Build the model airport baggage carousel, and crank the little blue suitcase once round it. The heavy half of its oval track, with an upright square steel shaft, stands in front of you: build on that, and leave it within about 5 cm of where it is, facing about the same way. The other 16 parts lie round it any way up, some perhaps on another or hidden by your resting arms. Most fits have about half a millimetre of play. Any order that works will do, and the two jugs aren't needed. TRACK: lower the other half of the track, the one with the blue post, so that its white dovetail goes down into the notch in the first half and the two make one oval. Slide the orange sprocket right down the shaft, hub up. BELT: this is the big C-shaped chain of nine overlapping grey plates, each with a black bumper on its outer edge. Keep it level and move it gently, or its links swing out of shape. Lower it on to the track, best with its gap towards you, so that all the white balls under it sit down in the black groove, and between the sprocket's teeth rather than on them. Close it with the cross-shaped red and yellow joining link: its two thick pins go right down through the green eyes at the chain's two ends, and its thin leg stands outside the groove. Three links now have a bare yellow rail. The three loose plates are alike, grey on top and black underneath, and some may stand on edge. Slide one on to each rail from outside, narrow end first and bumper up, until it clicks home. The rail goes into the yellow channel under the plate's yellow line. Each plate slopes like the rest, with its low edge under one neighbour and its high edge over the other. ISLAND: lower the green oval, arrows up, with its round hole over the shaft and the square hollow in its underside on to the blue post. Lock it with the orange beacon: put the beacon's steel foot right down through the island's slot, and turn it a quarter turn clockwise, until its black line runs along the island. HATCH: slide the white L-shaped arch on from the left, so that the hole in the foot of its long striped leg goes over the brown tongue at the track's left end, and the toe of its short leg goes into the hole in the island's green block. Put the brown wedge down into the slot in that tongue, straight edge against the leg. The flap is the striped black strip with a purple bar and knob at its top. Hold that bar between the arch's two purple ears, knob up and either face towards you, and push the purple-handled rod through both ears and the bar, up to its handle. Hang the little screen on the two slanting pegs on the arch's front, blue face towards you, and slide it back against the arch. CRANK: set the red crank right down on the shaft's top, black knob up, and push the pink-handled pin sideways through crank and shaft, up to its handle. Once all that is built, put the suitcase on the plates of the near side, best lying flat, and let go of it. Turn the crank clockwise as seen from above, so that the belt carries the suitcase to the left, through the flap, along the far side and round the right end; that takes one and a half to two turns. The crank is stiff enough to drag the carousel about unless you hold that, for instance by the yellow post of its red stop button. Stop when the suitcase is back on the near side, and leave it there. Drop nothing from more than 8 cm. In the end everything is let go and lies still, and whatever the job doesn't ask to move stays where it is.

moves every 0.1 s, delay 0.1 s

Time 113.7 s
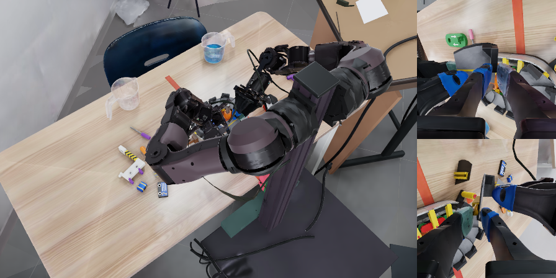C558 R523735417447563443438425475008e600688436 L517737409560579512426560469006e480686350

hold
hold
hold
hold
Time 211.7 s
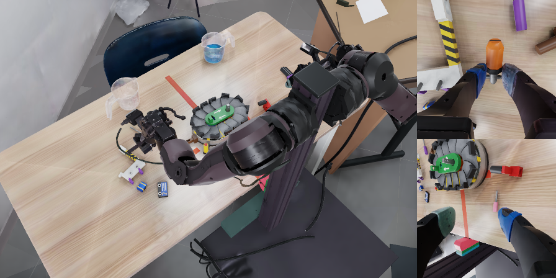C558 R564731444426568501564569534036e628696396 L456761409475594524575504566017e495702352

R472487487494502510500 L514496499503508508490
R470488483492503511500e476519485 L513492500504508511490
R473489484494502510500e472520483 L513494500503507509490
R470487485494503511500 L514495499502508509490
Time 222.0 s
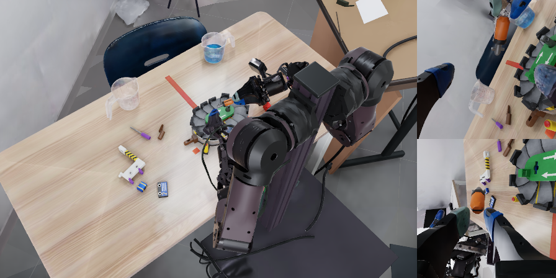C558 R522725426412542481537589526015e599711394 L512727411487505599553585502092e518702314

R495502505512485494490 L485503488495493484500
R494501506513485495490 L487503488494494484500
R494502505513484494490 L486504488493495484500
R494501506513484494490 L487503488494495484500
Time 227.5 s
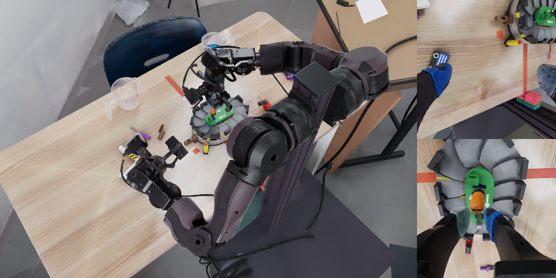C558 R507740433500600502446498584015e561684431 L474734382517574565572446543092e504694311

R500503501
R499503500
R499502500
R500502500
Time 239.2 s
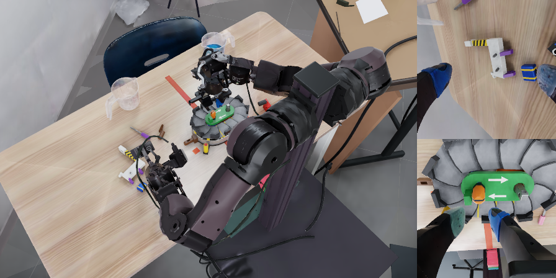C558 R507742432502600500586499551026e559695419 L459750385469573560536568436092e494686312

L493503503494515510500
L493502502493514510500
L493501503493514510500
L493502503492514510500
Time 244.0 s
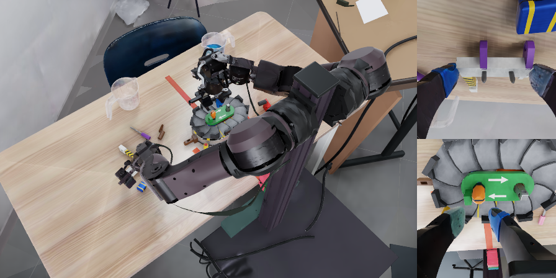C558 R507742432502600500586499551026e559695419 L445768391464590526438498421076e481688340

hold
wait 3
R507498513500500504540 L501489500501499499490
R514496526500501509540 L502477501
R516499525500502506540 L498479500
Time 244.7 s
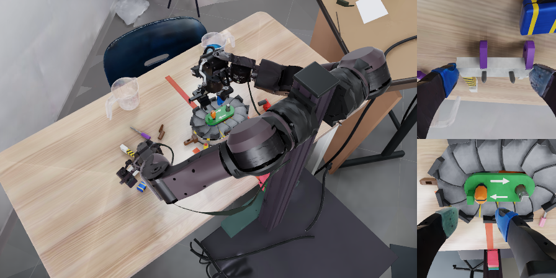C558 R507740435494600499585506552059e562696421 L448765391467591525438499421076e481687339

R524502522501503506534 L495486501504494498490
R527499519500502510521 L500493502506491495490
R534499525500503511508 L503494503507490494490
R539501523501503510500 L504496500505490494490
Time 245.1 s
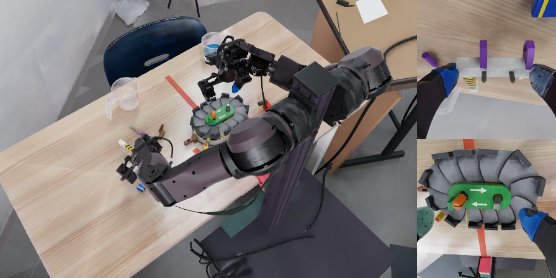C558 R516738444480598500585517549092e575700423 L448761393469591529447509416076e480685337

R540500518501503510500 L503497500505491495490
R541501515500502509500 L502496501506492495490
R531503511500502505500 L501497499504494497490
R532502508501502505500 L500497499503493497490
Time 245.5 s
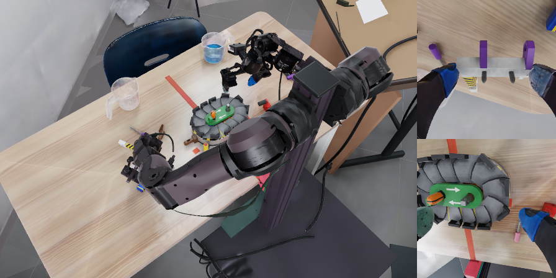C558 R529738451468595502584528546092e591703422 L450760394473591532457518412076e481686336

R534499506500501509500 L502497501505491495490
R542500509500503509500 L503496503506491494490
R533503506500503504500 L502497500504494496490
R533503501500501504500 L501497499504494497490
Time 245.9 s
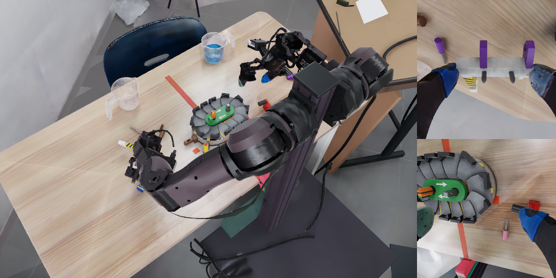C558 R541736453456590503581538545092e604704417 L452760395476590536468527409076e482686334

R535499500500500508500 L502496500505492496490
R544500502501503507500 L503496501505491494490
R533503500500502504500e529491485 L501497500503493496490
R532504496499501504500e526491483 L501497500504493497490
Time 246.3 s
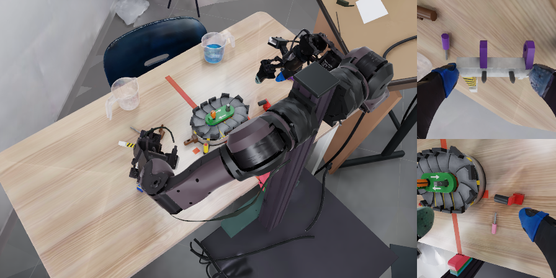C558 R553735454445583504576548544092e615702410 L453759396478590539479535408076e482687333

R536501495500501506500 L503497502505492495490
R542501495500502506500 L504497501506491494490e500497496
R530503494499501503500 L501497500504493497490e498496497
R529503492499502503500e506500477 L503497500504492495490
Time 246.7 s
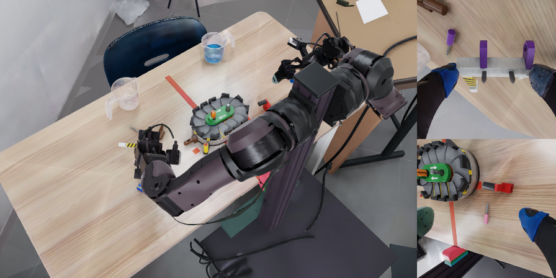C558 R565734452437578505571555544092e623700402 L456759397481588542493542409076e483687332

R532500489499501505500e504501472 L504494504508488492490
R523502490498502503500 L502495502505492495490
R510504494 L503497500505492495490
R502502497 L505495503508488493490
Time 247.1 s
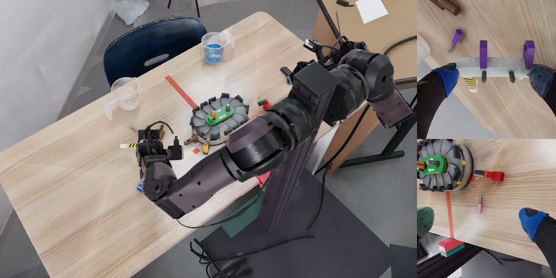C558 R573734450434575506570558543092e624699396 L458757399483586548509550414076e484688330

L507495503509486491490
Re494505497 L508496503509486490490
Re494505497 L508496504509486490490
R498499502 L508495505509486490490
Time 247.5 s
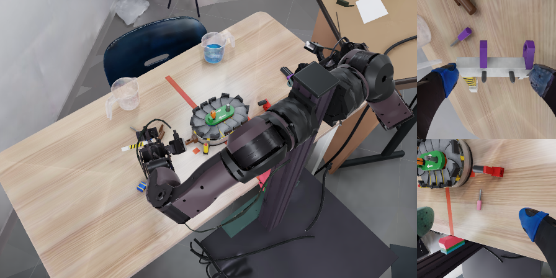C558 R573734449434575504570558542092e624700396 L460755400483582554533557425076e486690328

R499499502 L509495506510486490490
L510495506510486491490
L510496504509486490490
L510496505510487490490e505503494
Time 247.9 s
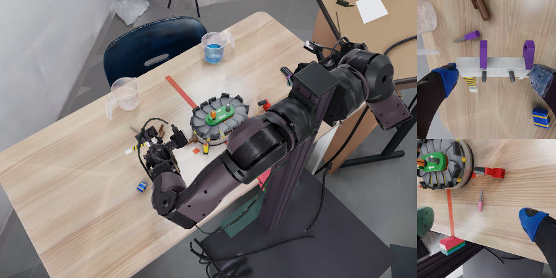C558 R573734450434575505569558543092e623700396 L464754402482577562555560442076e489692325

L509496505510486491490
L509496504509486490490
L511496505509487489490
L509495505510486490490
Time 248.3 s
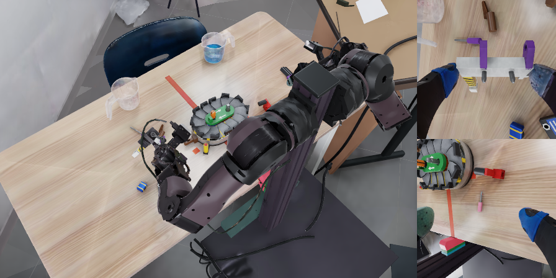C558 R573734450434575505569558543092e623701396 L467752404479570568573557463076e492694324

L509495505510486490490
L510496505509486490490
L509496505509487491490
L510496505509488491490
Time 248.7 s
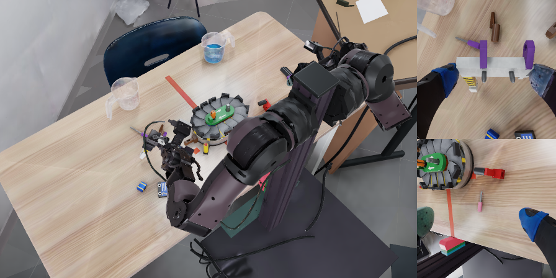C558 R573734450434575505569558543092e623701396 L471751407474564572586550487076e496697322

L508496504508487491490
L508495505508487491490
L508495505509488491490
L508496504509489491490
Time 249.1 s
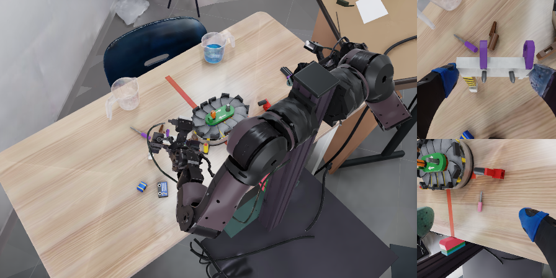C558 R573734450434575505569558543092e623701396 L474750408468559574592539508076e501701322

L507496504508489492490
L506495504508489493490
L507495505507490493490
L506496504507490493490
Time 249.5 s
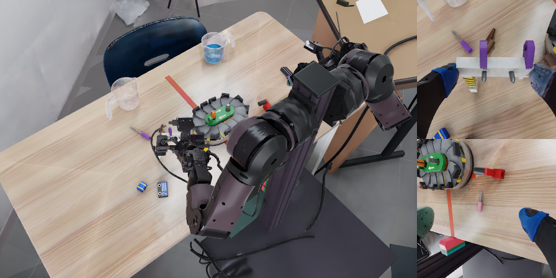C558 R573734450434575505569558543092e623701396 L477749410463556574593527526076e506704323

L506495504508490493490
L506495504508490493490
L506495504507490493490
L505495504507490493490
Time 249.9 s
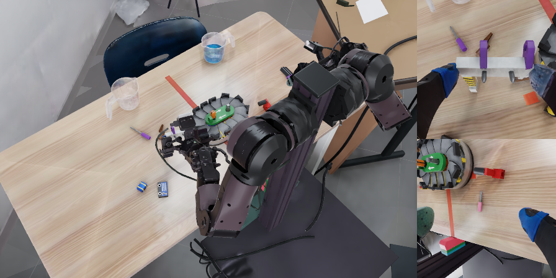C558 R573734450434575505569558543092e623701396 L479748411458552574590515541076e512706324

L505495504507490493490
L506495504507490493490
L507497505505494496490
L507498506503497498490
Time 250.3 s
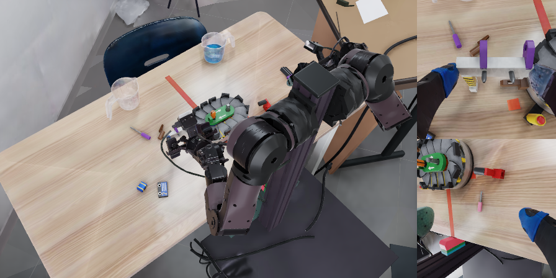C558 R573734450434575505569558543092e623701396 L482747413454551573585503552076e517709326

L506499505
L506499505
L505500504501499500490
L505499504e509503504
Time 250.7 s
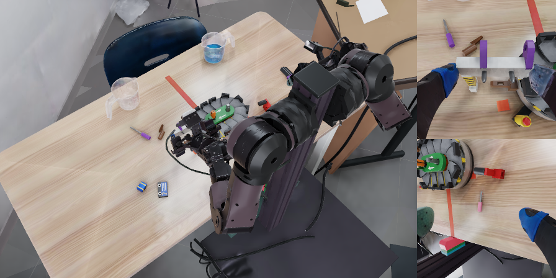C558 R573734450434575505569558543092e623701396 L485747415453550573584501554076e519710327

L504499504
L502499502
hold
hold
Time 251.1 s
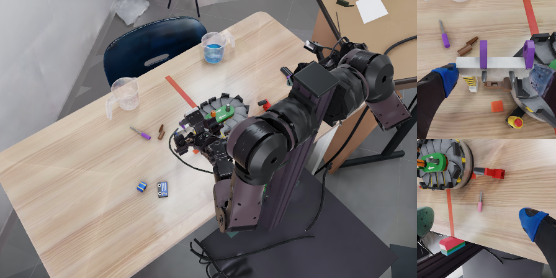C558 R573734450434575505569558543092e623701396 L486747416453550573584501554076e521710328

L498500499
L498499499
L498499500
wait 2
L500500501
L502501502
L503501502
L504500503
L503500502
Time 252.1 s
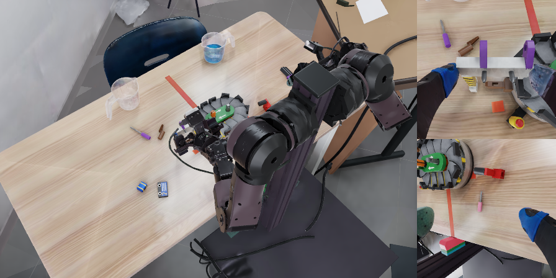C558 R573734450434575505569558543092e623701396 L486747416452549573584501554076e521710328

L502500501
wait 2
L502500502500501499490
L503500502
L503500503
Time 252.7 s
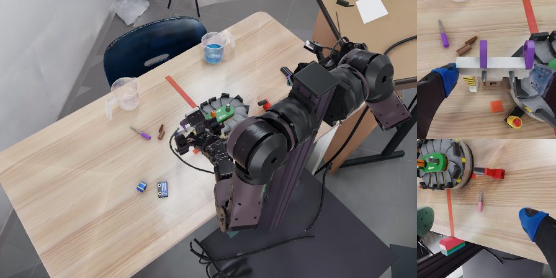C558 R573734450434575505569558543092e623701396 L487747416453550573584501554076e521711329

L503500503
L503499503
L503499503
L503500502
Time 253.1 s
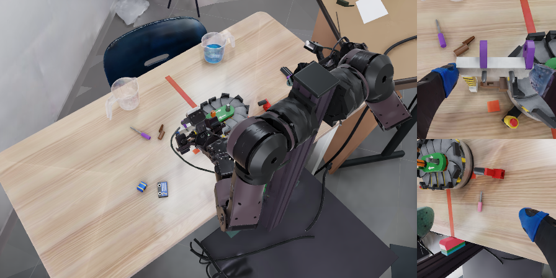C558 R573734450434575505569558543092e623701396 L488747417454550573585501553076e521711329

L503500502
L502500502
L502500502
L502499502
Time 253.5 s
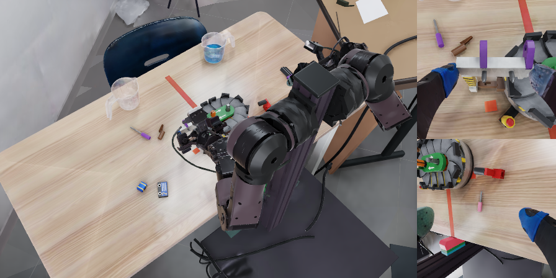C558 R573734450434575505569558543092e623701396 L489747418454550573585501553076e522711329

L502499502
L502500502
L502500502
L502500502
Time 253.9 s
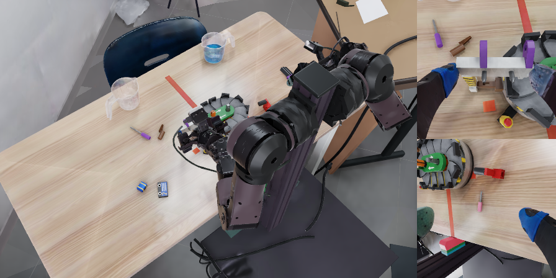C558 R573734450434575505569558543092e623701396 L489747418454550573585501553076e522711330

L502499502
L503499502
L503500503
L502500502
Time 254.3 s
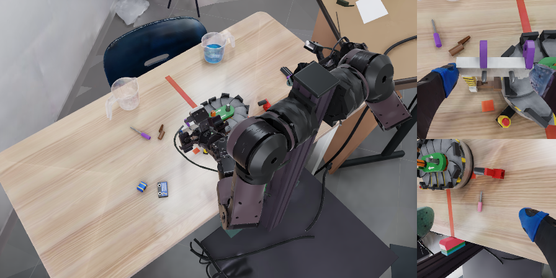C558 R573734450434575505569558543092e623701396 L490747419454550573585501553076e522711330

hold
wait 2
L503500502
L506500504
L506499504
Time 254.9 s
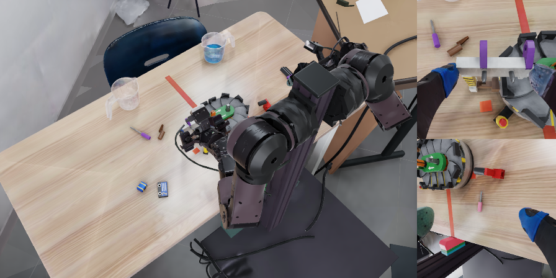C558 R573734450434575505569558543092e623701396 L491747419454550573585501553076e523711331

L505499504
L505499504
L506499505
L504500503
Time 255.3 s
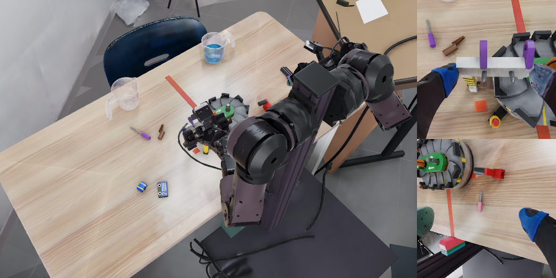C558 R573734450434575505569558543092e623701396 L493747421454550573585501553076e524712332

L501499502
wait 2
L501500501
hold
L502499501
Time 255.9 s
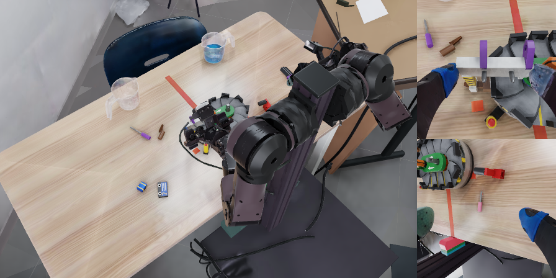C558 R573734450434575505569558543092e623701396 L494747421454550573585501553076e524712332

L502499501
L502500501
L502500501
L502500502
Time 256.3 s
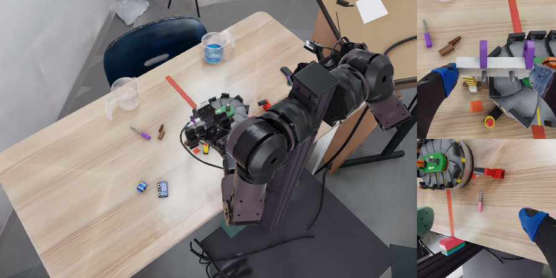C558 R573734450434575505569558543092e623701396 L494747421454550573585501553076e524712332

L502500502
L503499502
L503499502
L504500502
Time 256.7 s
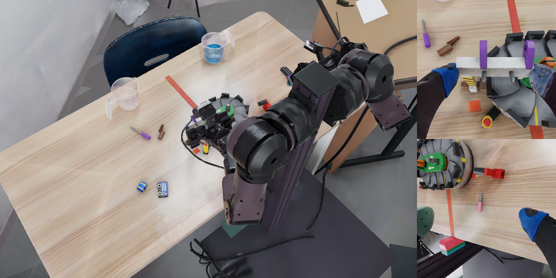C558 R573734450434575505569558543092e623701396 L495747422453550573585501553076e525712333

L504500503e507501503
L503500503e506501503
L502500501
hold
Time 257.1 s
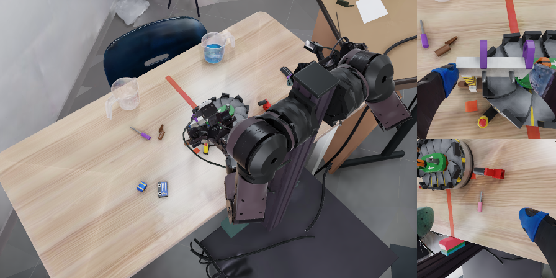C558 R573734450434575505569558543092e623701396 L496747423453550573585501553076e526712334

hold
L501500500
L502499501
L502499501
L502499501
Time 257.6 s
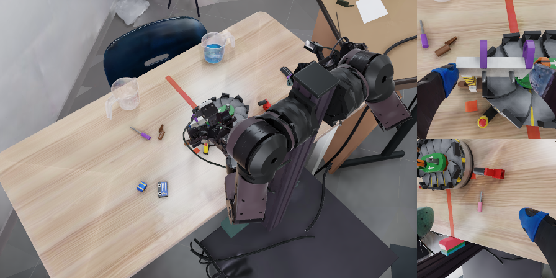C558 R573734450434575505569558543092e623701396 L496747423453550573585501553076e526712334

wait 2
L500499500
L499499499
L499499500501500500514
L499500500501500500512
L499500500500500500509
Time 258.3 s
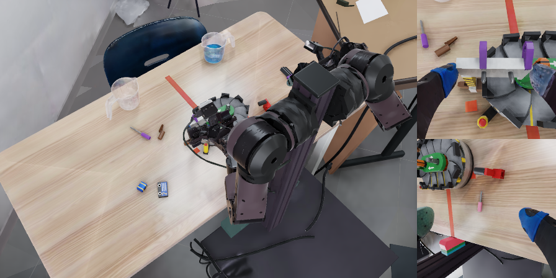C558 R573734450434575505569558543092e623701396 L496746423453549574585501553086e526712334

L500502499
L499502499
L499501499
L503497492
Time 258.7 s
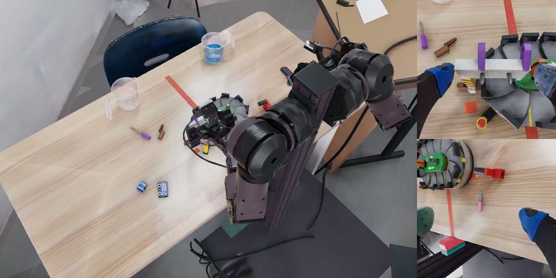C558 R573734450434575505569558543092e623701396 L496746423454549574585500553087e527712333

L508492486
L511484480
L514480478
L509487486
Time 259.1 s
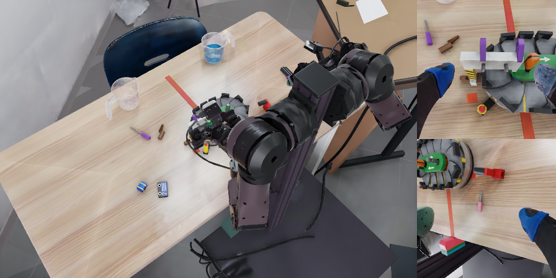C558 R573734450434575505569558543092e623701396 L500740417453549573584500554087e528711329

L504498494e507498494
L500502497e506499498
L499502498
hold
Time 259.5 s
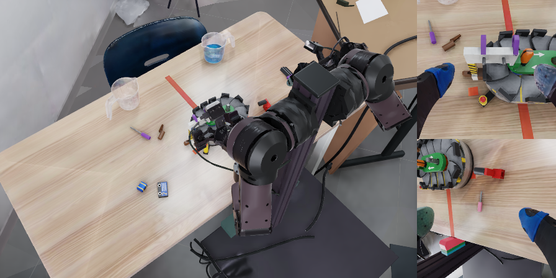C558 R573734450434575505569558543092e623701396 L501739416454549574585500553087e529710326

hold
hold
L487496494498503500460
L474492488495506501460
L461490486493508503465
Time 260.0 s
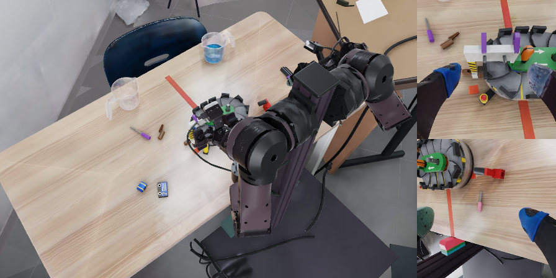C558 R573734450434575505569558543092e623701396 L496738413459554574588501548048e524708324

L461492489492510503484
L467493492494508504495
L468496493493509504500
L467500493491512503500
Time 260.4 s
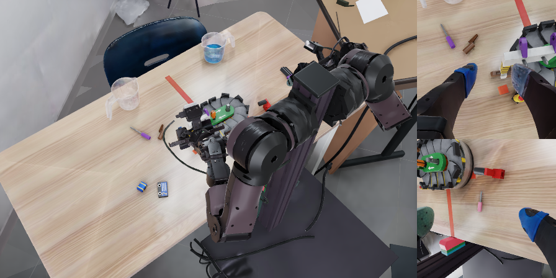C558 R573734450434575505569558543092e623701396 L486737410469560574593506535038e514706321

L461502494490511504500
L463503496490511504500
L467505499490512504500
L468507500489512504500
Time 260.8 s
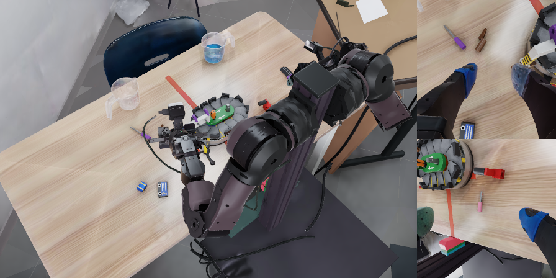C558 R573734450434575505569558543092e623701396 L474740408480570569598513516038e502702324

L472511504489513503500
L475513506489513503500
L479516509489512503500
L482517512490513503500
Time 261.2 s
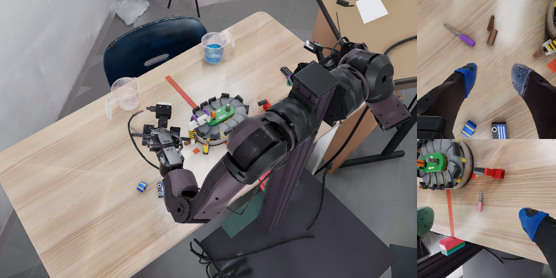C558 R573734450434575505569558543092e623701396 L465746409490581558598517494038e494700332

L489518516491512502500
L492516516493509502500
L496513515495508501500e488492525
L498507509497505501500e489490514
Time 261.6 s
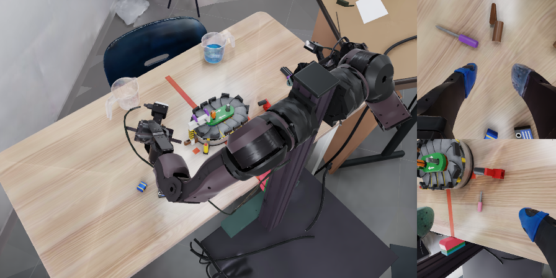C558 R573734450434575505569558543092e623701396 L462754414497587550596516477038e490699342

L498505507498503502500
L499505507499502501500
L501507506498502501500
L503506507498503500500
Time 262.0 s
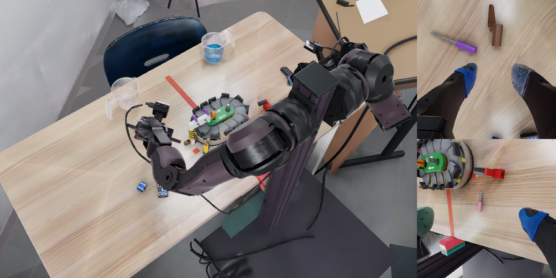C558 R573734450434575505569558543092e623701396 L462757416498588547595517473038e488697347

L503505506499503500500e493493509
L501505506499502500500e493491508
L499504504498502501500
L496502503
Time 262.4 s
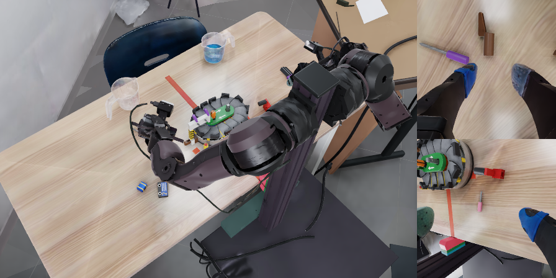C558 R573734450434575505569558543092e623701396 L463760417500589545594515470038e487696350

L500501504
L501500502
hold
hold
